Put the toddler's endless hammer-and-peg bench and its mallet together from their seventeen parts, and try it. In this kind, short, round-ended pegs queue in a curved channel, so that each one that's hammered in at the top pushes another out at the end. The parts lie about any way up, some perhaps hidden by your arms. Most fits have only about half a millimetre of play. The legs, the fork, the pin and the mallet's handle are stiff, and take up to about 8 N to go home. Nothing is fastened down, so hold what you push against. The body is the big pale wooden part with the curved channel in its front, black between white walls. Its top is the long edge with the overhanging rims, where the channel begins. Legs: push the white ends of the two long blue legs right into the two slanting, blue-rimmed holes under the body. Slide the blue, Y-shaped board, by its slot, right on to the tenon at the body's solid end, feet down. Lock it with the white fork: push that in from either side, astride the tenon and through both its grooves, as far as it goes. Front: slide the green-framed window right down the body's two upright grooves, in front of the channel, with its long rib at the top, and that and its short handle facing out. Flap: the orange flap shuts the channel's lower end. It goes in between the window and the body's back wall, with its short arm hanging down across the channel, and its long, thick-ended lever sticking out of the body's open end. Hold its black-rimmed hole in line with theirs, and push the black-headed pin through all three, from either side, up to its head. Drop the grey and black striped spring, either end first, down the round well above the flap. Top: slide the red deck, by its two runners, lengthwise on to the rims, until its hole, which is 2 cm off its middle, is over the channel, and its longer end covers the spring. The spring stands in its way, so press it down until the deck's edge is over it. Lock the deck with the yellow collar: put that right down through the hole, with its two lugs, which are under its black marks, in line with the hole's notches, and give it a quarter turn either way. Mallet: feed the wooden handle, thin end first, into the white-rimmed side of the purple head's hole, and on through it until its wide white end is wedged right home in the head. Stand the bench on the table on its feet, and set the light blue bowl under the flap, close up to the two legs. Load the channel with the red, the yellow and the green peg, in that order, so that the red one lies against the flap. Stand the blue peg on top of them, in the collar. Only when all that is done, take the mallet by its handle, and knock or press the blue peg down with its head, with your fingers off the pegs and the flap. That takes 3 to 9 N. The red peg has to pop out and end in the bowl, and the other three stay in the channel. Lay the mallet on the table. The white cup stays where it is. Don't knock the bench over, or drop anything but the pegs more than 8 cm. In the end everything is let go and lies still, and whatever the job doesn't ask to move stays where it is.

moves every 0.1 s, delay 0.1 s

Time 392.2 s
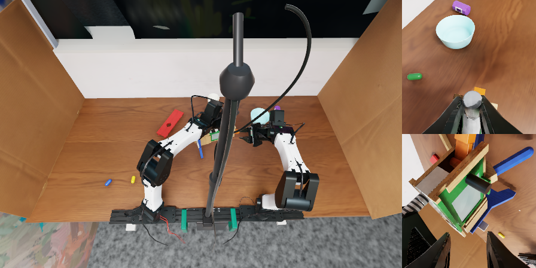C557 R549701373432561541513564425027 L544697388573554542550500413012

L498517496498499503490
L499517496498500503490
L500517497498500503490
L500517498498500503490
L499516499498499502490
L497514501
L496512500
L495512499
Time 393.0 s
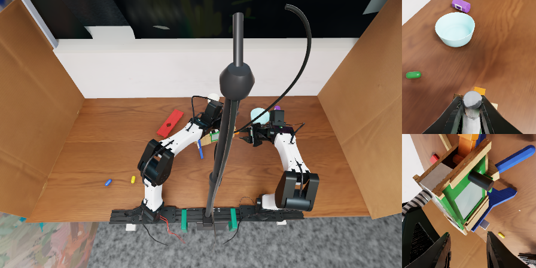C557 R549701373432561541513564425027 L544698389573554542550500413012

L496512496
L497512494
L499513493
L499513494
L500513496
L500513498
L497513499
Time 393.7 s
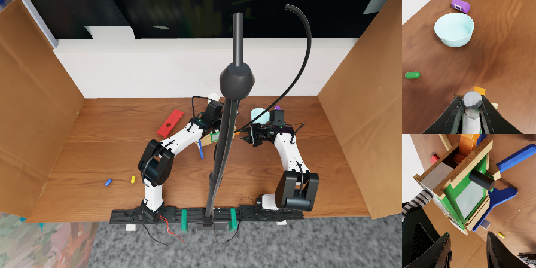C557 R549701373432561541513564425027 L544698388573554541550500413012

L495512500
L496514499
L497516497
L497516497
L496517497498500503490
L495518497498500503490
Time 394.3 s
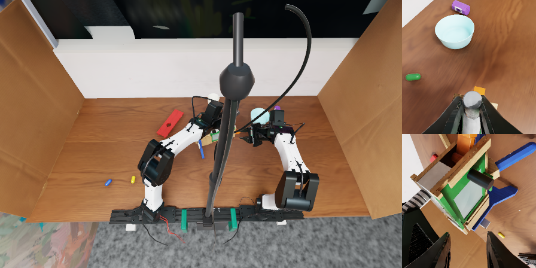C557 R549701373432561541513564425027 L545698389574553542550500413012

L495518497498500503490
L496518497498500503490
L496518496498500503490
L497515497498500503490
L497511499
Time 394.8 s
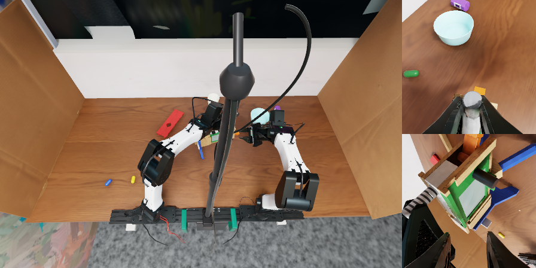C557 R549701373432561541513564425027 L544700388573554541550499413012

L497510499
L498510498
L498509498
L497509498
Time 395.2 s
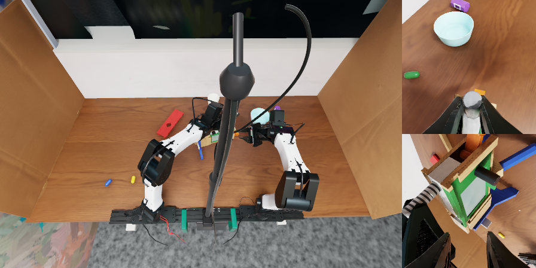C557 R549701373432561541513564425027 L544700388573554541549500413012

L498508499
L498508499
L498507499
L499506499
L499506498
L499506499
L499505499
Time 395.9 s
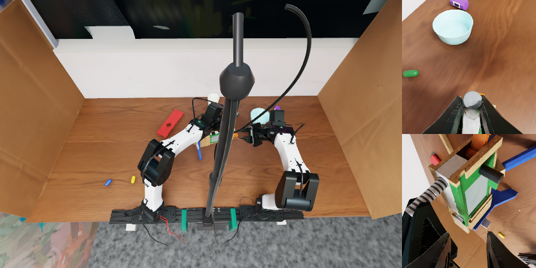C557 R549701373432561541513564425027 L544701388573555541549500413012

L499504500
L499503500
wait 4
L500499500
L500497500
L501493500
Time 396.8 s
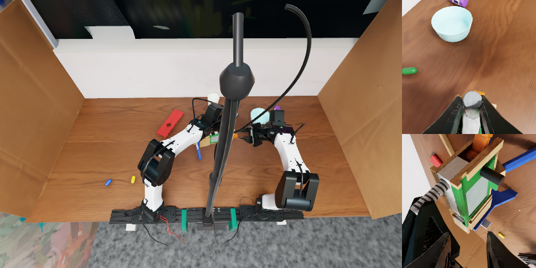C557 R549701373432561541513564425027 L544702387572556540549499413012

L502489501
L502485502
L503480504503500498490
L503477504503500497490
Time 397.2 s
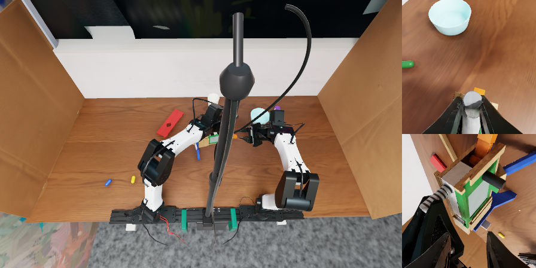C557 R549701373432561541513564425027 L543704386571559539549498413012

L504475505504500497490
L505474505505500496490
L505475506505500496490
L505475506505500496490
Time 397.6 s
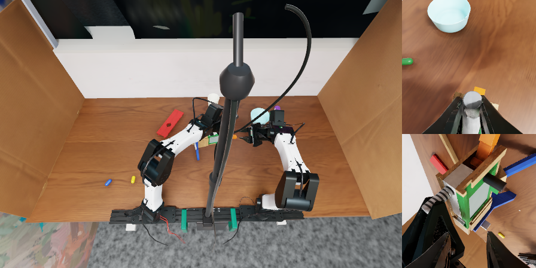C557 R549701373432561541513564425027 L543704386570560538549498413012

L505475506505500496490
L505475506505500496490
L505475506505500495490
L505477506505500495490
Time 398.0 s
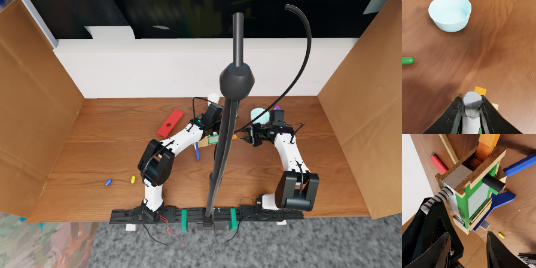C557 R549701373432561541513564425027 L542703386570560539550498413012

L505478505505501496490
L505480504505501496490
L504484502504501497490
L502491500502501498490
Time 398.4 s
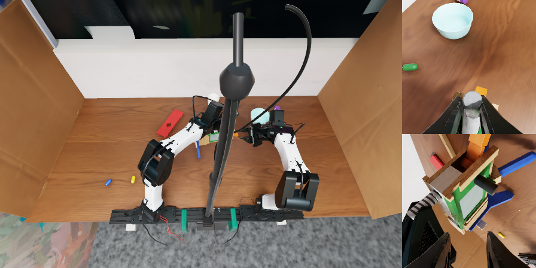C557 R549701373432561541513564425027 L543700387571557540550499413012

L500494499
L500494499
L501494499
L501495499
L501495499
L500496499
L500496499
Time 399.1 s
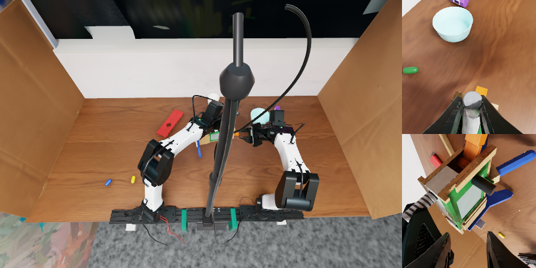C557 R549701373432561541513564425027 L544699387572557540549499413012

L500496500
L500496500
L500496500
L499497500
L499498500
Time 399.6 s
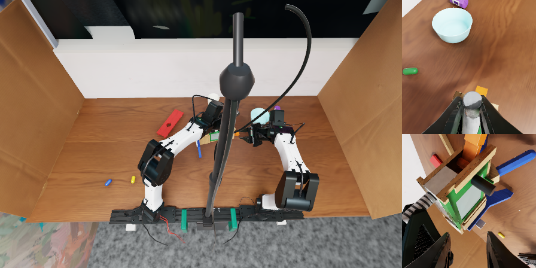C557 R549701373432561541513564425027 L544699387572556540549499413012

L499498500
L499498500
L499498500
L499498499
L499498500
L499498499
L499498499
L499498499
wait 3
L500502500
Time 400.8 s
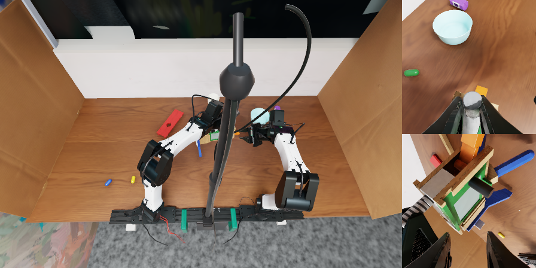C557 R549701373432561541513564425027 L544698387572556540549499413012

L500503500
L501504501500500502490
L502506501
L502509501
L502513501
L500515502499499503490
L498519502498499504490
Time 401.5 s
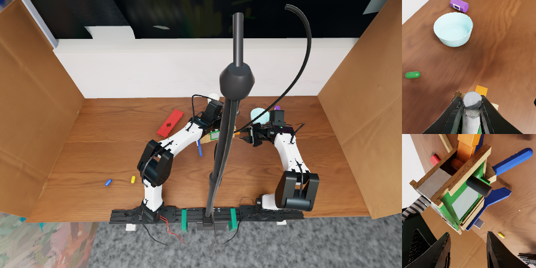C557 R549701373432561541513564425027 L544697388573554541549501413012

L499520502497499504490
L501520501497499504490
L502520500497499504490
L502520499497499504490
L500520499497499504490
L500520498497499504490
L498520499497499504490
L496520499497499504490
L496520501496499504490
L496521502496499504490
L499520501496499504490
L501520501496500504490
L503520500497500504490
L504520499497500504490
L503520498497499504490
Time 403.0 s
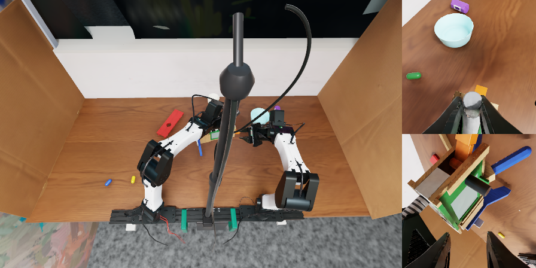C557 R549701373432561541513564425027 L544697388573555541549501413012

L501520497497499504490
L499520499497499504490
L497521501496499504490
L498522501496499504490
L499524501496499504490
L500524500496500504490
L499524500496500504490
L500524500496500504490
L500524500496499504490
L500524500496499504490
L499524500496499504490
L499523500496499504490
L499523500497499504490
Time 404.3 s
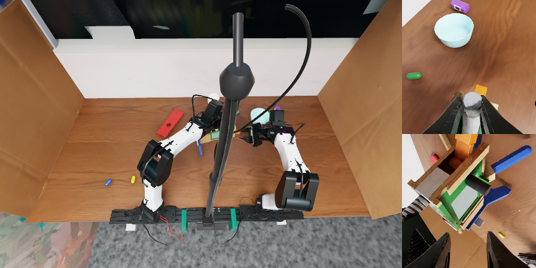C557 R549701373432561541513564425027 L544697388573555541549501413012

L499521500497499503490
L499514500498500502490
L500505501
L498508498497500502490
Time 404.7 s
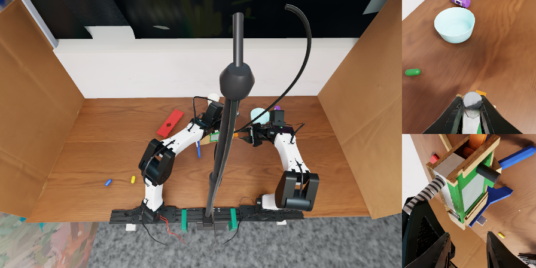C557 R549701373432561541513564425027 L544701388572556542549502413012

L499507497497500501490
L499507498497500501490
L499507498
L499506498
L500506498
L500506498
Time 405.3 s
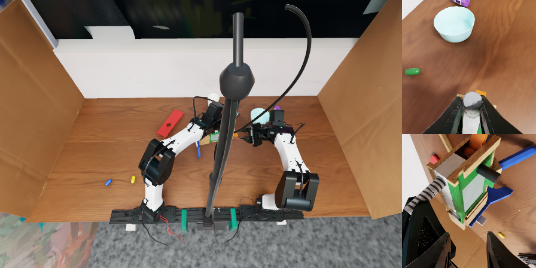C557 R549701373432561541513564425027 L544701388571557541549501413012

L500505499
L500504500
L500501500
L500498500
L501494501
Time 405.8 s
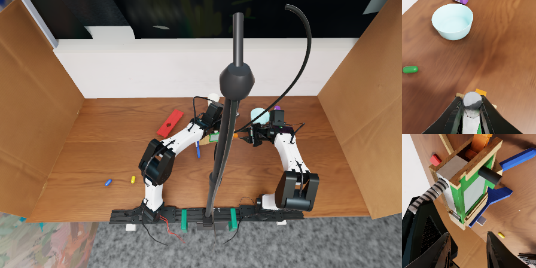C557 R549701373432561541513564425027 L544702387571559540549500413012

L502489502502500499490
L503487503503500498490
L503485503503500498490
L502483503503500498490
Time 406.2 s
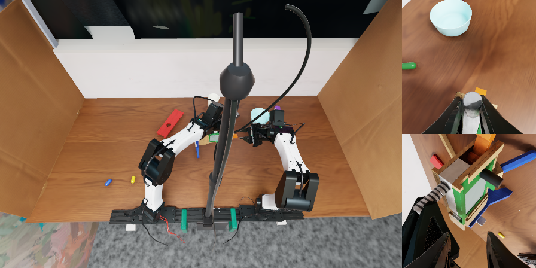C557 R549702373432561541513564425027 L543702387570559539549500413012

L502481504503500498490
L503481504504500498490
L504482504504500497490
L503484504504500497490
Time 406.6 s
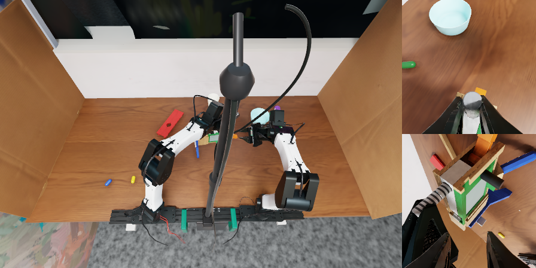C557 R549702373432561541513564425027 L543701387570560538549499413012

L503484505504500497490
L503484504504500497490
L503484504504500497490
L503486504504500498490
L502488503503500498490
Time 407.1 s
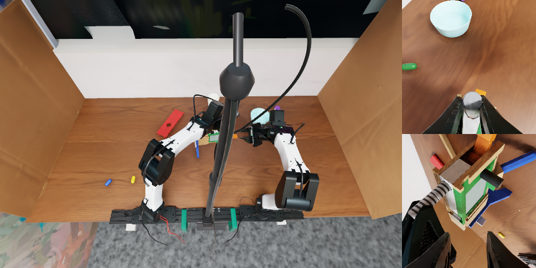C557 R549702373432561541513564425027 L544700387570559539549500413012

L502490503503500498490
L501493502
L500497500
L499498500
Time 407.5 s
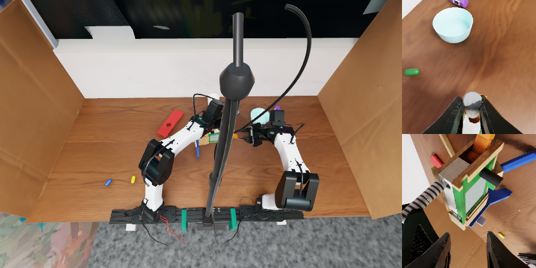C557 R549702373432561541513564425027 L544698388571558540549500413012

L499498500
L499498499
L499498499
L499498499
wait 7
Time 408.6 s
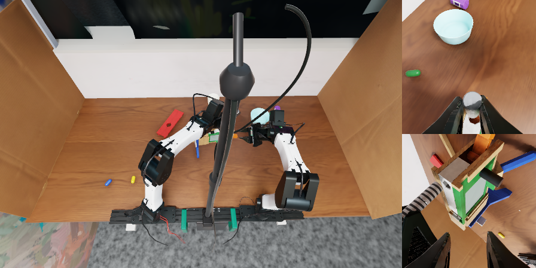C557 R549702373432561541513564425027 L544697388572557540549501413012

L500502500
L500503500
L500503500
L499504498499500502490
L499506496498500502490
L499505497498500502490
L499505497
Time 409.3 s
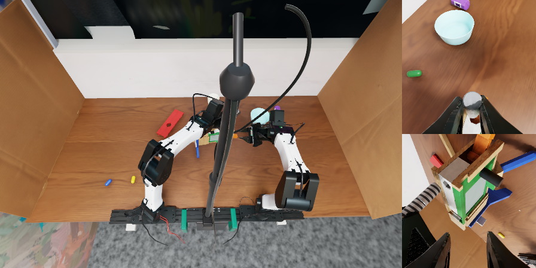C557 R549702373432561541513564425027 L544697388571557541549501413012

L499504497
L500504498
L500504498
L500503498
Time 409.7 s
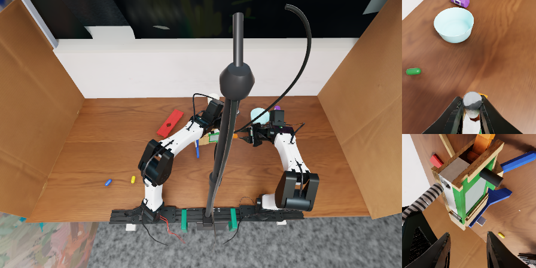C557 R549702373432561541513564425027 L544698388571558540549501413012

L500502499
hold
hold
hold
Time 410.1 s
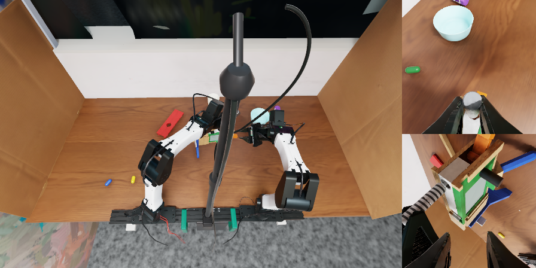C557 R549702373432561541513564425027 L544698387570559540549500413012

hold
L500502500499500499490
L500505500
L499509500
L498511500
L497513500
L498509499
L499507497
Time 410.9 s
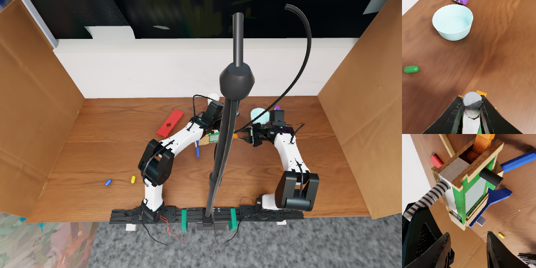C557 R549702373432561541513564425027 L544700387571558540549500413012

L500507497
L500507497498500501490
L501506499
L502505501
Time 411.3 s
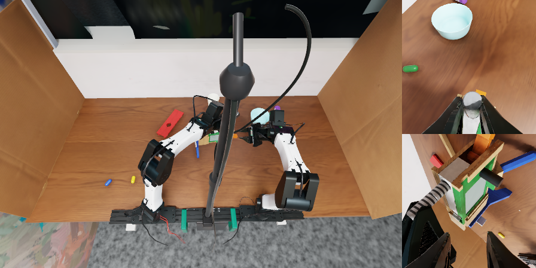C557 R549702373432561541513564425027 L543700387571559540549500413012

L501505502
L499504504
L498504504
L497504503
L498503500
L500504497
L501504496
L502504497
L502504500
L502504502
L501504502
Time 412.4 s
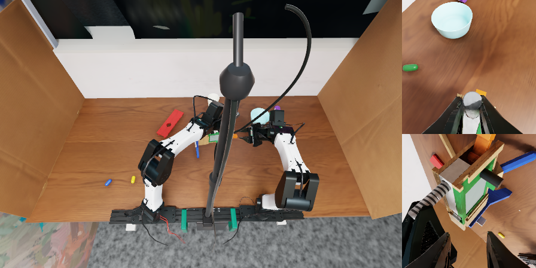C557 R549702373432561541513564425027 L543701387570559540549500413012

L499504503
L500506502
L500507500
L500507500
L500507500
L500507500
L500507500
L500507500
L500507500
L500507500
L500507500
L500506500
L500505500
L500505500
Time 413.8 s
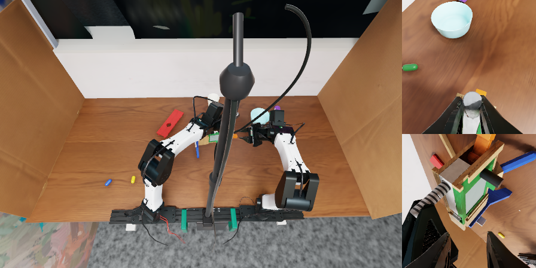C557 R549702373432561541513564425027 L543701387571559540549500413012

L500504500
L501504500
L501504500
L501504500
L501503500
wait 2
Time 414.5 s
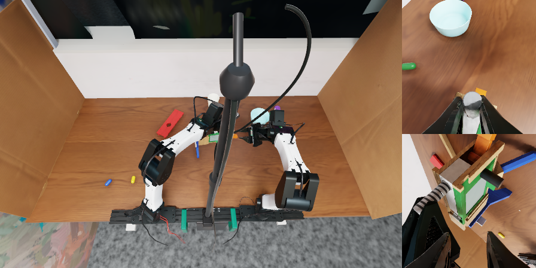C557 R549702373432561541513564425027 L544702387570559539549500413012

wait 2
L500501500
L500503500
L501505499
L501506499501500500490
L500506499
L499506500
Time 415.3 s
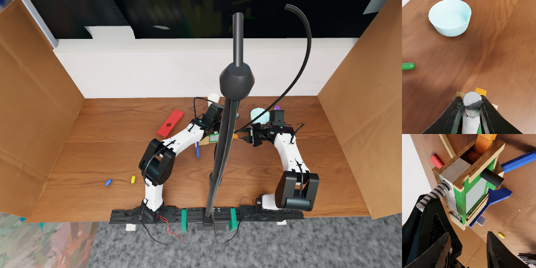C557 R549702373432561541513564425027 L544704387571559539548500413012

L499505500
L499503500
L500502500
L500502500
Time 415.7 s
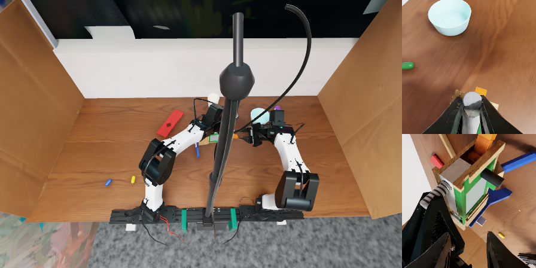C557 R549702373432561541513564425027 L544704387571559539548500413012

L499502500
hold
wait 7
L500499501501500500516
L500499501501500500516
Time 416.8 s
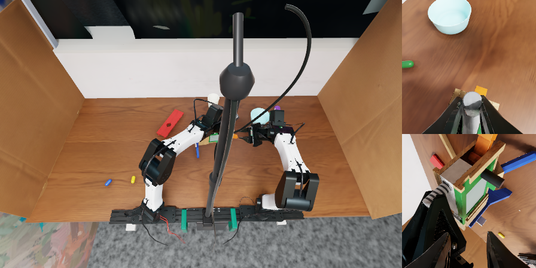C557 R549702373432561541513564425027 L544705387571559539549500413014

L500499501501500500513
hold
hold
hold
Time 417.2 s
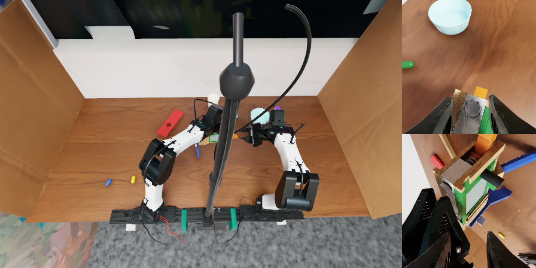C557 R549702373432561541513564425027 L544705387571559540549500413027

L493483496502501501500
L486467491503503501500
L469459508508502503500
L458446530517502501500
L447451552521499501500
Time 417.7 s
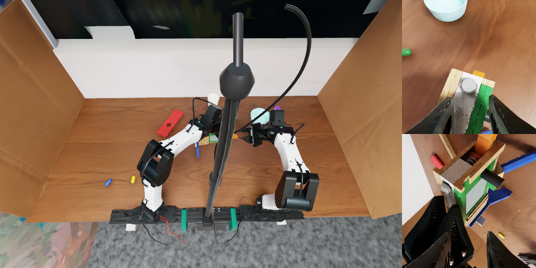C557 R549702373432561541513564425027 L536703388567563539548504412027

L442465558521498503500
L441478555519498505500
L442485554517497505500
L440497551512494504540
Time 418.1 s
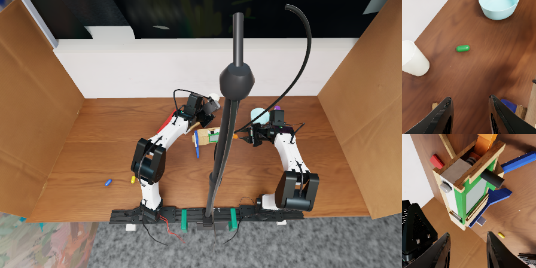C557 R549701373432561541513564425027 L515699406560558555554521419027

L438509547506492503540
L436521540500490501540
L435527535496488499524
L437536526491485496513
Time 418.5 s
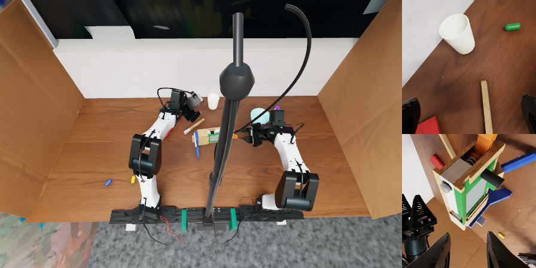C557 R549701373432561541513564425027 L492706420549559564564525427088

L438544519488483493500
L440552510484481490500
L440558504482480489500
L446557500483481489500
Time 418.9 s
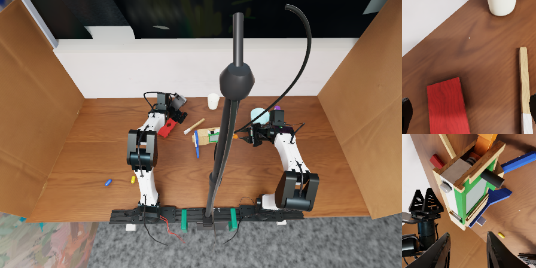C557 R549701373432561541513564425027 L471722425539566565579513439089

L451554499485483490500
L472545504490489493500
L490538510495495495500
L500523508497498496500
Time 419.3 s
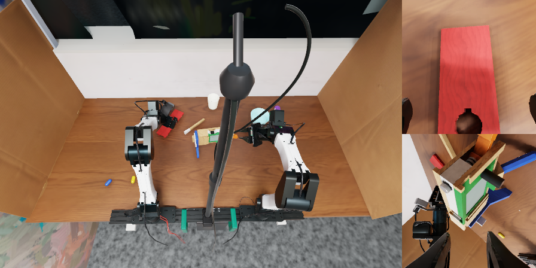C557 R549701373432561541513564425027 L459738426534571562587502451089

L501509505498499497500
L501496506
L501492506
L501492506
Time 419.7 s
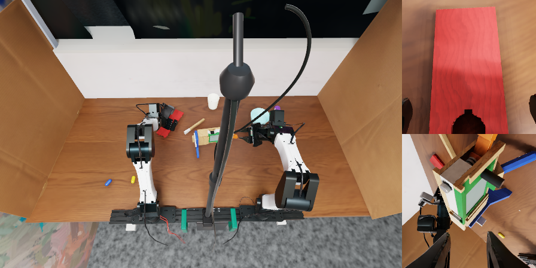C557 R549701373432561541513564425027 L459743426534572560587500451089

L501492506
L501492506
L501495504
L501498501
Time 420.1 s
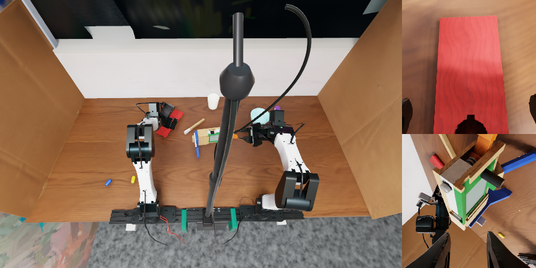C557 R549701373432561541513564425027 L460740427534571562587500452089

L500501500
hold
hold
hold
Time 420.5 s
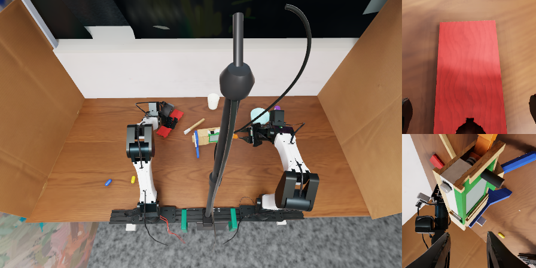C557 R549701373432561541513564425027 L460740428535571562587499451090

hold
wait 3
L502507505
L503514509
L504520512
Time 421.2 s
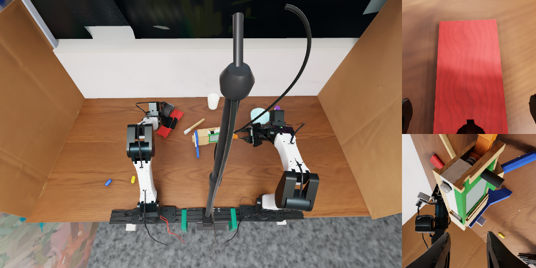C557 R549701373432561541513564425027 L460742429535571561587499451090

L506521513
L508516513
L508512512
L505505509
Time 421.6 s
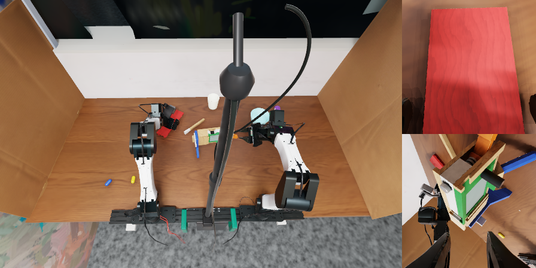C557 R549701373432561541513564425027 L462750432536572560587497451090

L502501506502498501500
L500501503
L500501502
L500501502
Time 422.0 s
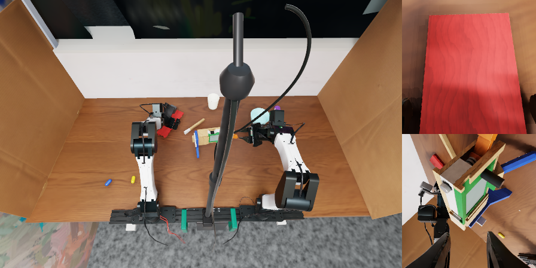C557 R549701373432561541513564425027 L462750433536571561587497451090

L500502501
hold
L499502499
L499503498
